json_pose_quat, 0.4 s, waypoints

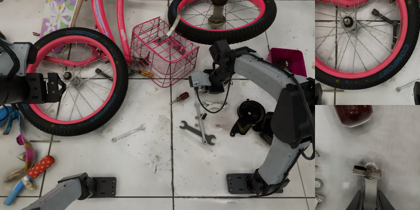R 382 -158 21, -3 24 -97, 99 13 0, 15. L 276 350 304, 45 0 -89, 0 -100 0, 98. Camera 79 56 719, 32 -1 -95, -2 -100 0
{"right": {"position": [0.382, -0.158, 0.021], "rotation": [0.093, -0.656, -0.745, -0.081], "gripper": 0.015}, "left": {"position": [0.276, 0.350, 0.304], "rotation": [0.002, 0.972, -0.001, 0.233], "gripper": 0.098}}

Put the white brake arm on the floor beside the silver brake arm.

{"right": {"position": [0.377, -0.161, 0.013], "rotation": [0.095, -0.654, -0.747, -0.072], "gripper": 0.000}}
